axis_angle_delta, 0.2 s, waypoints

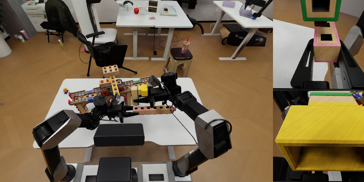R 259 -72 316, 1 98 -18, 96 -6 -26, 31. L 231 -73 242, -3 -100 6, -97 4 26, 31. Camera -86 -54 804, 62 -4 -78, -4 -100 1

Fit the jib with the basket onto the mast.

right position: -0.6 0.0 -0.3; rotation: 0.46 -0.62 0.63 0.7; gripper: 0.0
left position: 0.0 0.0 0.0; gripper: 0.0
